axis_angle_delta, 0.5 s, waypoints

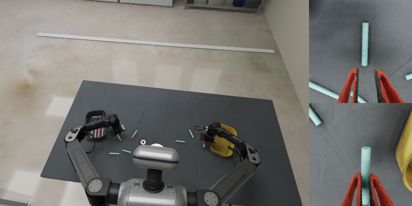R 441 -346 87, -2 1 -100, -15 -99 -1, 9. L 442 295 66, 1 0 -100, 61 -79 1, 19. Camera -107 -3 1363, 56 4 -83, 9 -100 2

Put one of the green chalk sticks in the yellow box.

right position: 1.4 -12.6 3.1; rotation: -0.07 -0.04 -1.00 11.1; gripper: 0.0
left position: 0.0 0.0 0.0; rotation: -0.24 0.40 -0.89 0.1; gripper: 1.9
